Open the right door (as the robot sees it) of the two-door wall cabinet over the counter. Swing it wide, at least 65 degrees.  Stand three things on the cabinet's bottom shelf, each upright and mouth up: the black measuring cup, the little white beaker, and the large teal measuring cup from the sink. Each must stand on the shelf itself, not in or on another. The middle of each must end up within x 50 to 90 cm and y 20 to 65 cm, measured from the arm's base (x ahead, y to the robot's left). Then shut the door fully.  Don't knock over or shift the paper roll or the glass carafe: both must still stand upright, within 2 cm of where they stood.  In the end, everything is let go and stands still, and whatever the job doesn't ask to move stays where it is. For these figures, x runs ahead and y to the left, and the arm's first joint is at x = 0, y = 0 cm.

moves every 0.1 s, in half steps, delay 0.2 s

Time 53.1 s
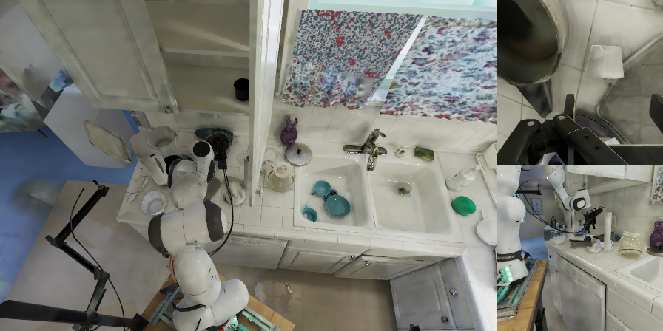C559 R447805435492593535512536407070e458689311

R508528519484492499500
R508528519484492501500
R508528519484492501500
R511526517488494501500
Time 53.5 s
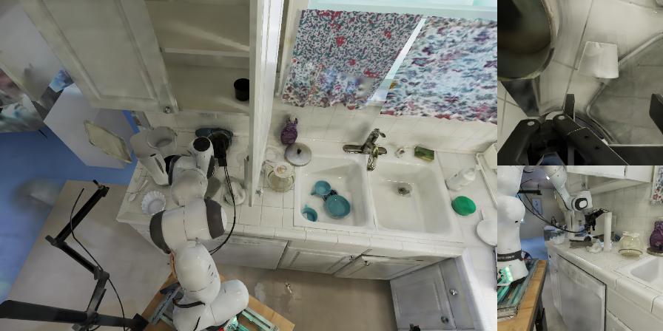C559 R446807435492596528519529406070e458691314

R513520517492498501500
R513516517494502501500
R513512515494504501500
R513510513496504502500
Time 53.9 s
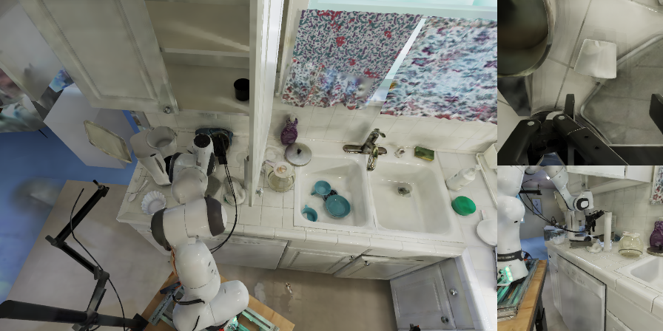C559 R446809436491597524523525406070e458692316

R513510513
R509508509
R504506504
hold
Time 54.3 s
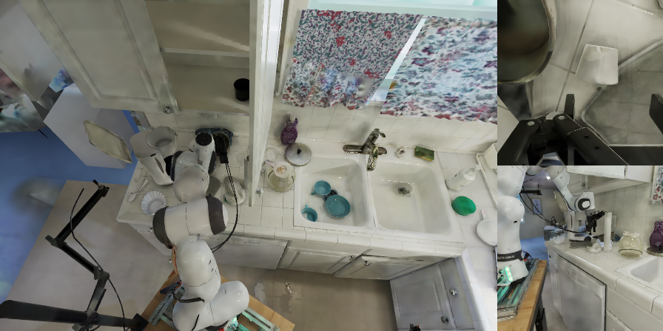C559 R448810437491597522522524405070e459694318

R496498500
R496496498
R498496498
R500498496
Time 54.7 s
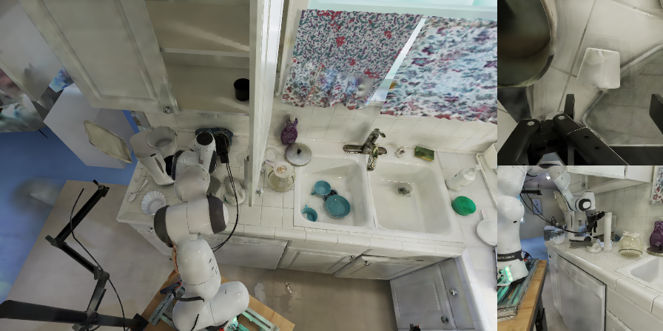C559 R448811438491597522522524405070e459694318

R500498496
R500498496
R500498496
R500498496
R500498496
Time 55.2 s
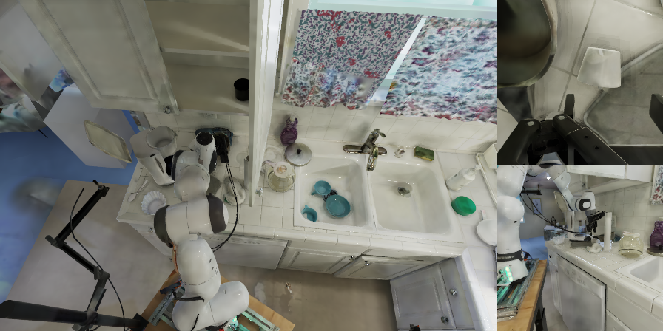C559 R448811438491597522522524405070e459695319

R502514502
R501530510
R503546516
R504558524
R501560530
R501556534
R497548534506500503500
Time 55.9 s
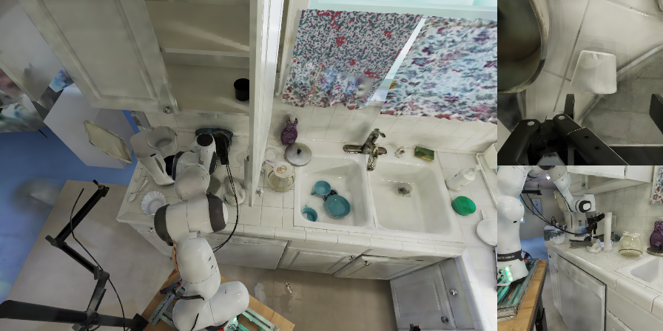C559 R448817437492598520522521405070e458697321

R495542534506500503500
R493538532506500505500
R493536530506500505500
R496530528508500505500
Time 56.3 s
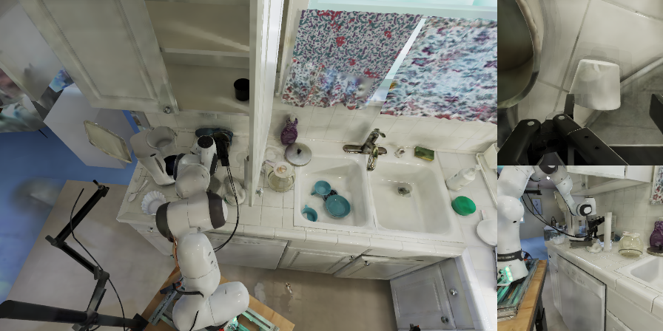C559 R448823439493598519522520405070e458700324

R496526528508500505500
R496526526508498505500
R496522524506498503500
R496524524506498503500
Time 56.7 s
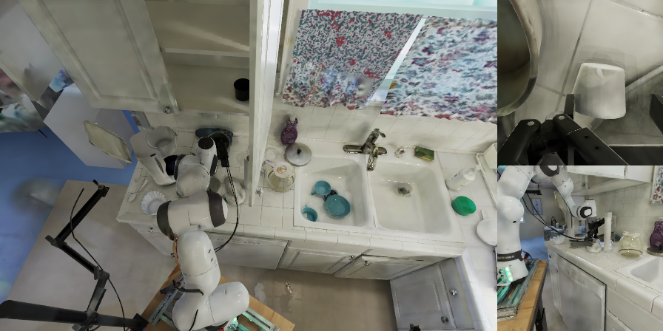C559 R448826440492598520521521404070e457703326

R496526524506498503500
R496524522506498503500
R496520522508498503500
R496514522508498505500
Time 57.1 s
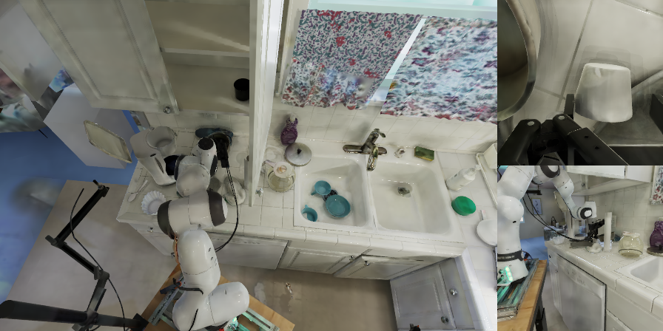C559 R448828440492598519521520404070e457704327

R496510520508498505500
R498508520506498505500
R498508520506498503500
R499508516
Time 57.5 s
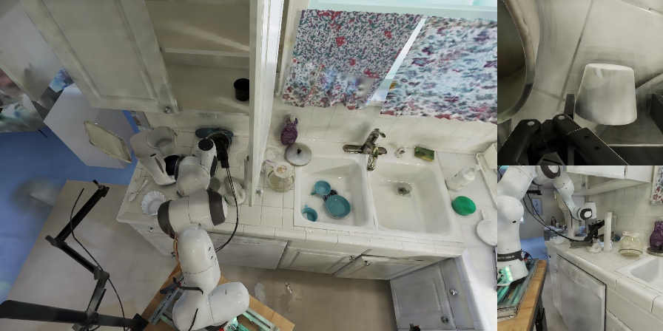C559 R447829441492598520521521405070e457705328

R499508510
R497504506
hold
hold
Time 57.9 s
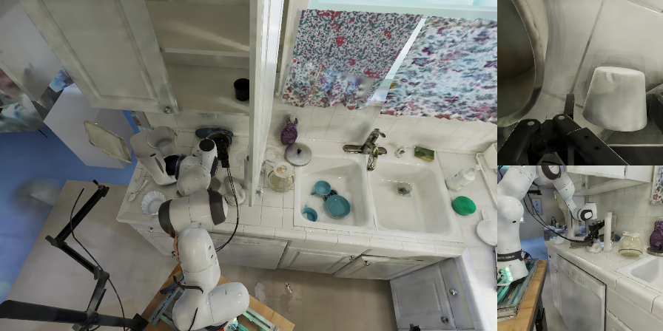C559 R447830443491597522522523405070e457706329

hold
hold
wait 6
R500500496500500500460
R500500496500500500460
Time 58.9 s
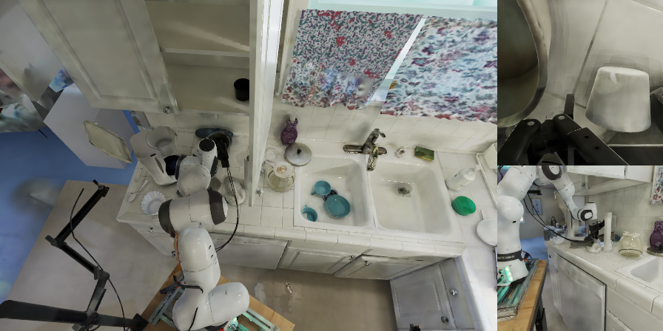C559 R447830443491597522522524405070e457706329

R500500496500500500460
R500500496500500500460
R500500496500500500460
R500500496500500500460
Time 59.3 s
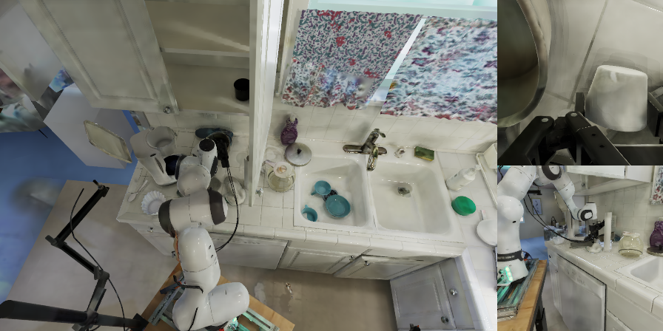C559 R447830443491597522522524405054e457706329

R500500496500500500460
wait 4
R503476492
R503454488
R503432484
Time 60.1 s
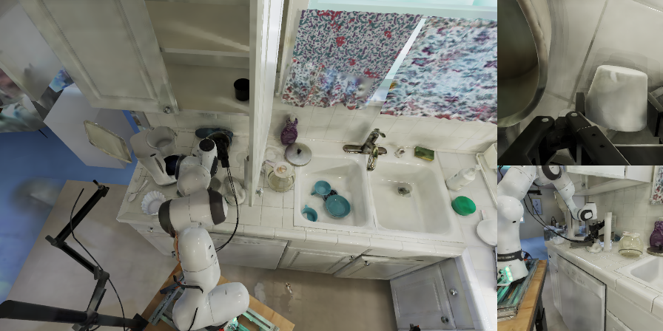C559 R447830443491597522522524405054e457705328

R504418480
R504434480
R506456480
R506478482494500497490
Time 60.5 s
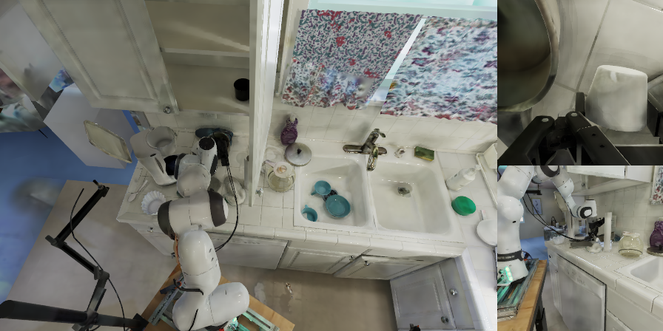C559 R447821443490596524521526406054e458702326

R507492487494500495490
R507496491494500495490
R505494494
R502494498
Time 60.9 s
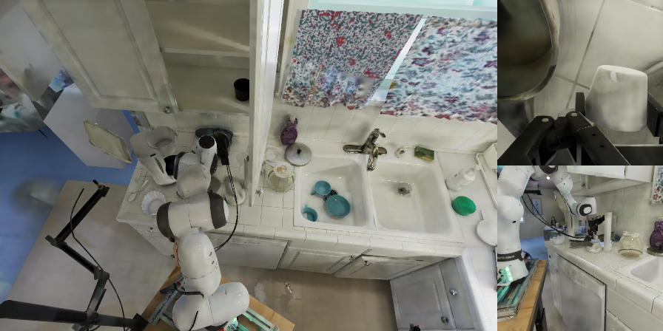C559 R447820441489597523521525405054e458699324

R502492500
R500494502
R500498504
hold
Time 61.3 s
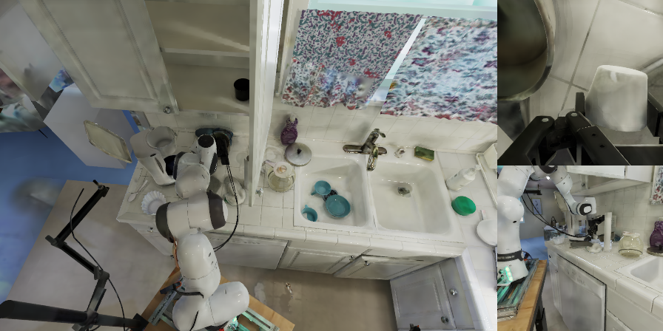C559 R448819440491597522522523405054e458699323

R500502504
R500502504
R500502504
R500502504
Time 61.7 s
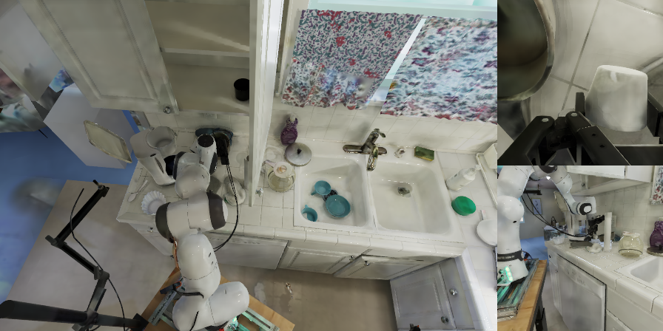C559 R448818440491597522521523405054e458698322

R500502504
R500502504
R500502504
R504458496509510509490
R509416487517522516490
R512376477524532522490
R516352461528538527490
R517346449530540529490
R517348441530540529490
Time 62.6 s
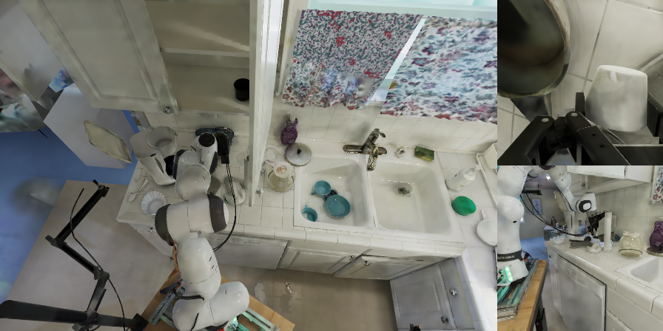C559 R449805442488594532508533406054e460693316

R518354437530540529490
R518358437530540529490
R516360439530540527490
R515362441530540527490
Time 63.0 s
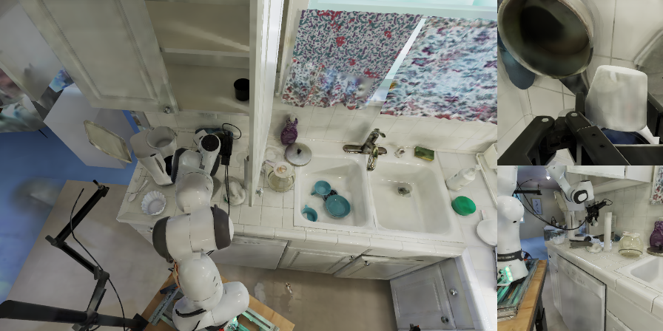C559 R451779438483585549481546414054e465681299

R515364443530540527490
R519366445530540525490
R521366448532540525490
R521364448532540525490
